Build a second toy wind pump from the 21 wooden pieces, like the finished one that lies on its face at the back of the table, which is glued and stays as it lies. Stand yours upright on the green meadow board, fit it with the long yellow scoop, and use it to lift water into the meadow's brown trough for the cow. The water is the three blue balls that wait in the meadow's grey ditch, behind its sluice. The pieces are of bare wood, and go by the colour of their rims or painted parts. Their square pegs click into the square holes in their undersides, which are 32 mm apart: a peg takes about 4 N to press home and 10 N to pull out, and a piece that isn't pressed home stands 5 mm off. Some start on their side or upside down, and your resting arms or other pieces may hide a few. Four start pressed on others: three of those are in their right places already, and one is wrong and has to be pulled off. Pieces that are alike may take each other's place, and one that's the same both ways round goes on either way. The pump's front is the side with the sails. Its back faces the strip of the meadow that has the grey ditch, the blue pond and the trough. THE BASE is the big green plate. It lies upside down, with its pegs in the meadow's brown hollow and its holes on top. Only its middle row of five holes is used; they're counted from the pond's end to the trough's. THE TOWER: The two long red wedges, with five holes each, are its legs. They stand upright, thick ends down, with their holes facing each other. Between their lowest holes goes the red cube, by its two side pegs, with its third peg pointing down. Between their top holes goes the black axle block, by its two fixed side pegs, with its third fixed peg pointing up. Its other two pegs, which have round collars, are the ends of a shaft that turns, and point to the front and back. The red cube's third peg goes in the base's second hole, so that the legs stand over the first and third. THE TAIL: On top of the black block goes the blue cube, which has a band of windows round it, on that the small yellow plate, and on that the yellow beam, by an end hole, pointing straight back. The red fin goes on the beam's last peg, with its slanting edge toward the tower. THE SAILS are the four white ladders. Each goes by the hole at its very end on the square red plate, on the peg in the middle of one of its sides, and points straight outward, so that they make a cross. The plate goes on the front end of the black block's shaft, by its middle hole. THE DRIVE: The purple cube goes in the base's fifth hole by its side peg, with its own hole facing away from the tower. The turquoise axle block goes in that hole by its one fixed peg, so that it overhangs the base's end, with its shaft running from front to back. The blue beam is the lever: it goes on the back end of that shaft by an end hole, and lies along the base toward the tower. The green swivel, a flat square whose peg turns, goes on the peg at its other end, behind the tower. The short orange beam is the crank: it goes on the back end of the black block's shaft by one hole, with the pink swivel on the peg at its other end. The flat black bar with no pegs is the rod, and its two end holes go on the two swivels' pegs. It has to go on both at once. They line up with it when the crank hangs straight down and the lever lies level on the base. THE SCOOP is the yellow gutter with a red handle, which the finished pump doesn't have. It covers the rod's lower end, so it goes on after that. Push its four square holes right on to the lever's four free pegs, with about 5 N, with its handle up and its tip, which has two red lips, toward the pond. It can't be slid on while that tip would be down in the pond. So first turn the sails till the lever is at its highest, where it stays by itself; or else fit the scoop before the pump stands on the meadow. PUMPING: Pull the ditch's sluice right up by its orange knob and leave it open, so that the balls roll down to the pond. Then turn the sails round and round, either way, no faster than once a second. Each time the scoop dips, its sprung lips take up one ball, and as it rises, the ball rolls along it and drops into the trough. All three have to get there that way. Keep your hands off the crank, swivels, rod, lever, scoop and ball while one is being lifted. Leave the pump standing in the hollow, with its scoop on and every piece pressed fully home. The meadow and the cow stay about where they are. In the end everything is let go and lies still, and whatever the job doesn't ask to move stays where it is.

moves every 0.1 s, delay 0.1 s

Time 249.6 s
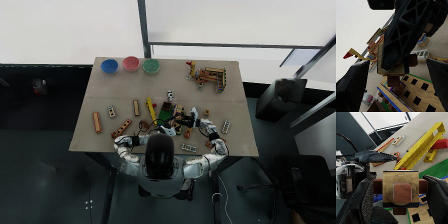C562 R517747372404511526528555579053e569729317 L522747369580501560543567440064e441741329

L504501505
L504501505
L506500505
L506500506
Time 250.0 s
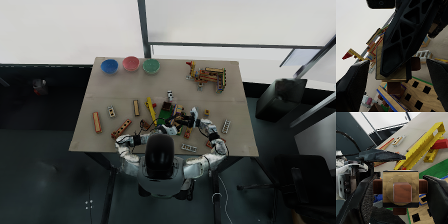C562 R517747372404511526528555579053e569729317 L524747371580502560543567440064e443741330

L504500504
L501501503
L500500501499500500460
L500500500499500499460
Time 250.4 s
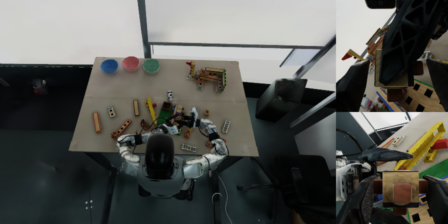C562 R517747372404511526528555579053e569729317 L525748372580502560543567440050e444741331

L501500500499501499460
L501500500499501500460
L501500499499501500460
L501500499500500500460
